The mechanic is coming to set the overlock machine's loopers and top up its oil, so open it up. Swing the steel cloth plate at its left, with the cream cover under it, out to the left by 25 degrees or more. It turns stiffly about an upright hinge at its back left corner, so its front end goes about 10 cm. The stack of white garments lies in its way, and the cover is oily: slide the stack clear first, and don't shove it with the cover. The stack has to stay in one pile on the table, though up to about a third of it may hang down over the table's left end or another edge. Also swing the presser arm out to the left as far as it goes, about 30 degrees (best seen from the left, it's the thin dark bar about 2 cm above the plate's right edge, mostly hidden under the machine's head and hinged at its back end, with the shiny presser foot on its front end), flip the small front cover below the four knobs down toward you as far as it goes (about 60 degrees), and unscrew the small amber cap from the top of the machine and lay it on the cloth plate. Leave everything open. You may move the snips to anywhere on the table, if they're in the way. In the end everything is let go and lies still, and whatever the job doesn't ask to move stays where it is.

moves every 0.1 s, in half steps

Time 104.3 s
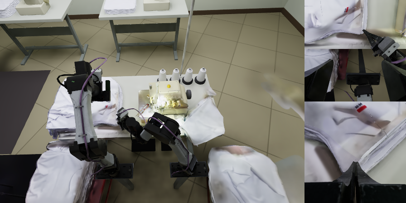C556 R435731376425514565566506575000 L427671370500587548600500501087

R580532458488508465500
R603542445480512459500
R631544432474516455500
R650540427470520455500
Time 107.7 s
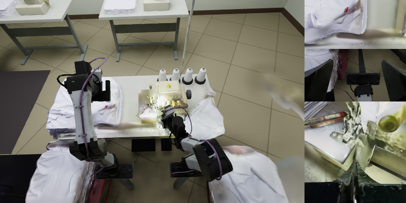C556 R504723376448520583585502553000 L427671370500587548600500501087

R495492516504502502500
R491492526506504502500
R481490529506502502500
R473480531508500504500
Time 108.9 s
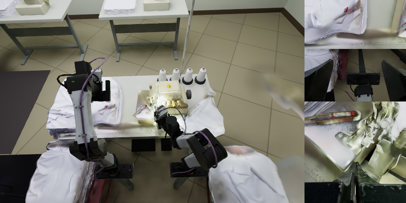C556 R495726375442523578580501560000 L427671370500587548600500501087

R385430478511458517500
R385428482511458517500
R387424487513460515500
R390422491515462515500
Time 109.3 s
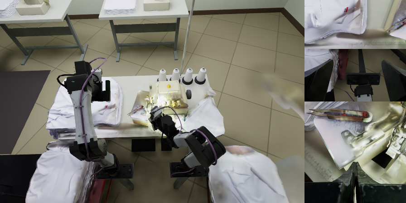C556 R486726372434525571573501568000 L427671370500587548600500501087

R396420497517466515500
R402418503517470517500
R410416508519476517500
R419416512519480517500
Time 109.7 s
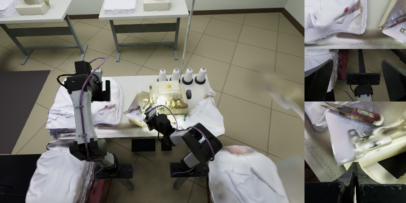C556 R478726371428526564567501575000 L427671370500587548600500501087

R433416517521484519500
R443414521521488519500
R449414522521490519500
R453414520521492519500
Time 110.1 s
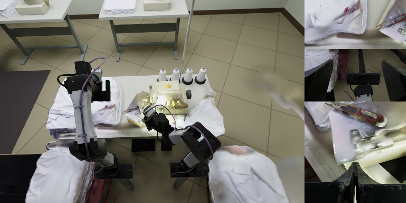C556 R476726371426527562565501576000 L427671370500587548600500501087

R453414522521492519500
R453414522521492519500
R453414522521492519500
R453414522521492519500
R453414522521492519500
R455414522521492519500
R467418520521498519500
R479422521519502519500
R497438516515508515500
R514454511511516513500
R544472508508534506500
R572500505500552500500
R594506502496580498500
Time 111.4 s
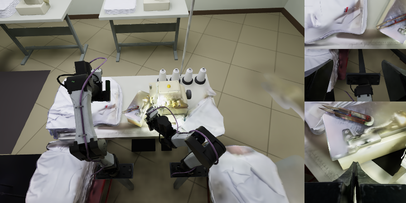C556 R482723370434523572574499567000 L427671370500587548600500501087

R606496505498602498500
R608480501500614500500
R616478500502622500500
R608482505502616500500
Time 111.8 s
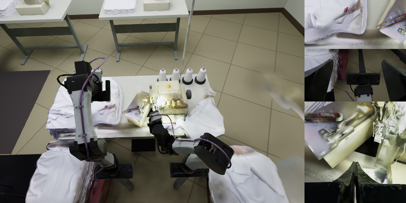C556 R491720368470520593595499531000 L427671370500587548600500501087

R595474515504610500500
R571476531504586502500
R550490536502564500500
R538504536500540496500
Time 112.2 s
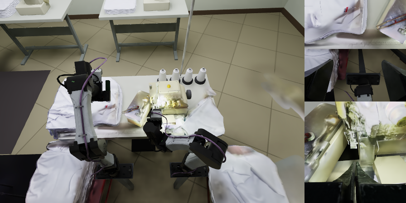C556 R497717373504518598600502496000 L427671370500587548600500501087

R528506537498524494500
R525502529498518496500
R515494521500514498500
R503490512502508500500
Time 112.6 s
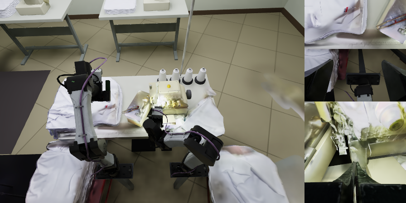C556 R501719376512520597599499488000 L427671370500587548600500501087

R502490508502506500500
R500488506502506500500
R502490506502506500500
R500490506
R500490506
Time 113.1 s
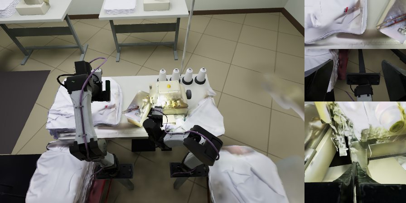C556 R501719377512519597599499488000 L427671370500587548600500501087

R502492504
R506494502
R508500498500506496500
R508502498
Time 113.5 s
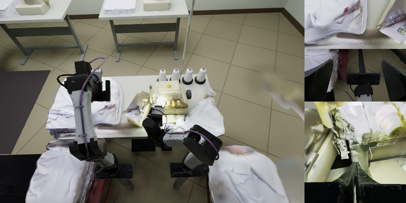C556 R501718378513518597599500486000 L427671370500587548600500501087

R506502498
R502504498
R502504498
R500504498
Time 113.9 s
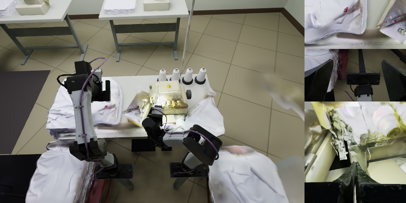C556 R501718378515518597599500485000 L427671370500587548600500501087

R500504498
hold
hold
hold
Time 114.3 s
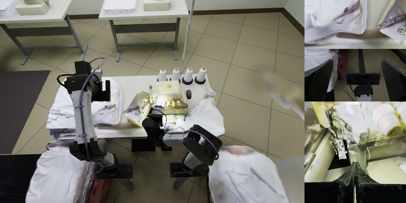C556 R502718377515518597599499485000 L427671370500587548600500501087

hold
R496500502
R494498506500496502500
R493500516
R493500526
R492502532500498502500
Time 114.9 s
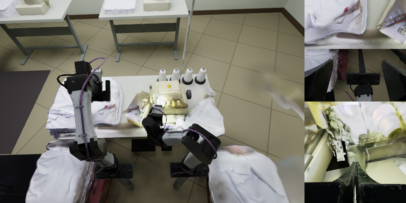C556 R502719379517519597599497483000 L427671370500587548600500501087

R488500531502500504500
R477496521502502504500
R467494512504506506500
R458494506504512506500
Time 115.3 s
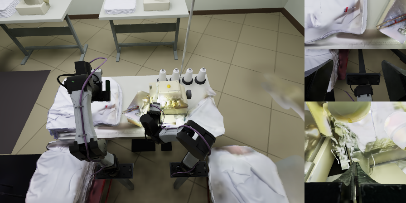C556 R500719383520519596598496480000 L427671370500587548600500501087

R456500496502516502500
R446504493500516502500
R444502493500514502500
R452498498500512502500
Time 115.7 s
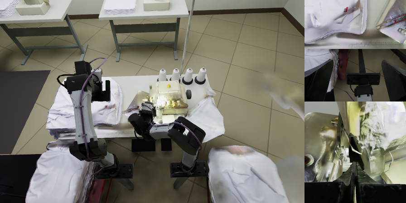C556 R490718384526519595596496474000 L427671370500587548600500501087

R460494500502508502500
R478488509502504502500
R491484516502500504500
R499484530
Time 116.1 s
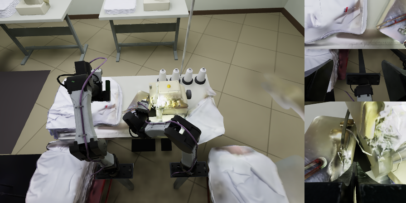C556 R486717385528518594596497472000 L427671370500587548600500501087

R498484542
R492486550
R482494549500498504500
R464502538
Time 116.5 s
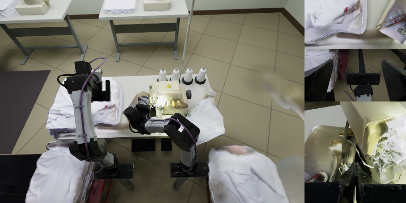C556 R487715391531518593595497469000 L427671370500587548600500501087

R456504532
R457506526500494502500
R459506522498494502500
R465506516498494502500
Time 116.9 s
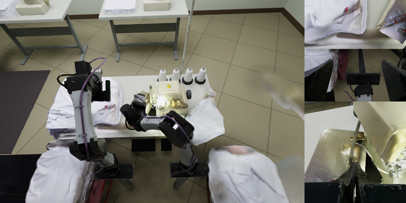C556 R481714395531517594595498469000 L427671370500587548600500501087

R471504513498494502500
R482506507
R482506505498494504500
R482506505500494506500
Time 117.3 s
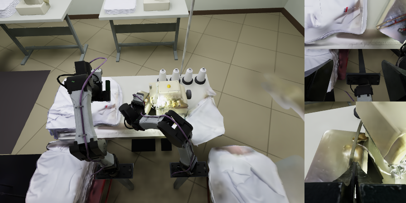C556 R481714396532518593595496469000 L427671370500587548600500501087

R482506505500494506500
R484506507500494506500
R484506507500494506500
R484504505500494506500
R484502505500494506500
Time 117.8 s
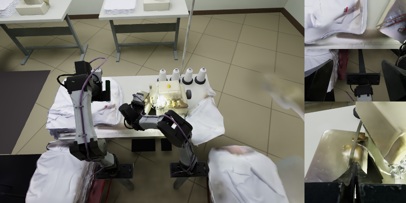C556 R481715396532517593595495468000 L427671370500587548600500501087

R484502505500494506500
R486502505500494506500
R486500501500492506500
R486500499500492506500
R493496484496484504500
R499490470492478502500
R505482442480462499514
R510468418472450497505
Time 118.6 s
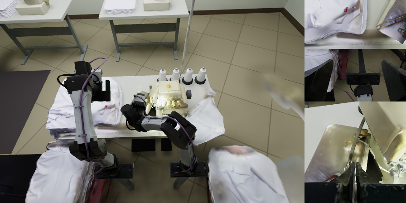C556 R480714392521523595598497479005 L427671370500587548600500501087

R522446409458452492508
R534436410447456487500
R545416430439474485523
R553398448437490487519
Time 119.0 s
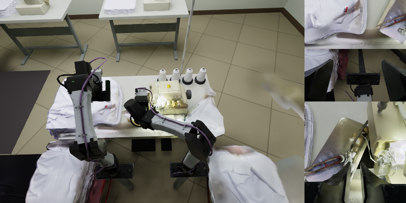C556 R480696384502540592600497500022 L427671370500587548600500501087

R577400482440508493519
R600420499442520493509
R621470526444534491505
R626498542448542492500
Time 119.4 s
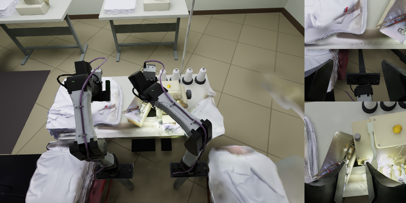C556 R492674393509556582599503487035 L427671370500587548600500501087

R632528552456550496500
R631538556464554500500
R622556548468556502500
R608564543472556505500
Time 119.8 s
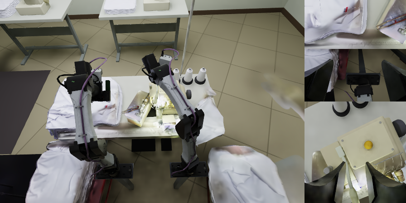C556 R511678407530567568591502458035 L427671370500587548600500501087

R579568526474550505500
R555566517474546507500
R532548504480532505500
R522530497486520501500
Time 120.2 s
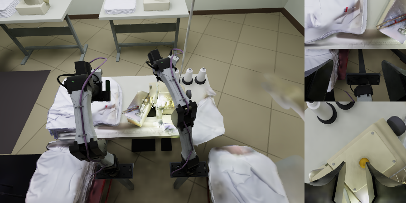C556 R517686415539574556581502441035 L427671370500587548600500501087

R519518481488510497500
R519506479492506498500
R519506479492506496500
R519506481492504496500
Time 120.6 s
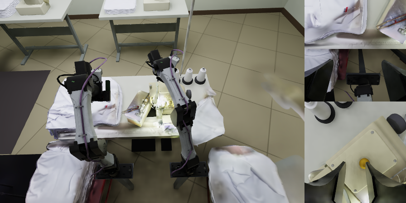C556 R517687415539574554580502440035 L427671370500587548600500501087

R519506479492504496500
R519506479492504496500
R517504481492504496500
R513500485496504496500
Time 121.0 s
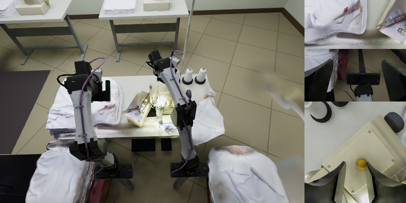C556 R519688414541576551579500439035 L427671370500587548600500501087

R509494488
R506492494
R504490496
R504486498
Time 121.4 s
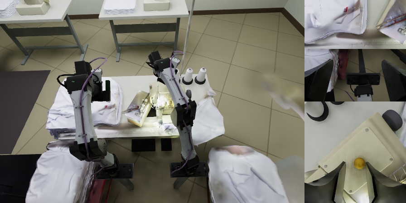C556 R519689413541576550578498438035 L427671370500587548600500501087

R504486498
R504488500
R502492500
hold
